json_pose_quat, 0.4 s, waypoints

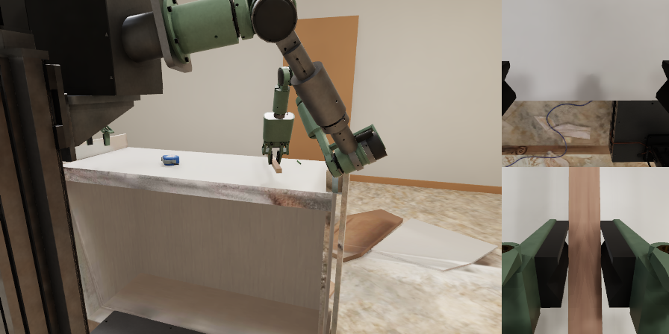R 441 -319 75, 46 18 -87, 37 -93 0, 18. L 406 446 89, 0 -3 -100, 2 -100 3, 75. Camera -641 -582 335, 92 30 -25, 31 -95 0
{"right": {"position": [0.441, -0.319, 0.075], "rotation": [0.048, -0.950, -0.182, -0.249], "gripper": 0.018}, "left": {"position": [0.406, 0.446, 0.089], "rotation": [0.014, 1.000, 0.008, 0.000], "gripper": 0.075}}

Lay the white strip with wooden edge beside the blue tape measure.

{"right": {"position": [0.438, -0.172, 0.080], "rotation": [0.057, -0.940, -0.220, -0.252], "gripper": 0.000}, "left": {"position": [0.408, 0.444, 0.089]}}
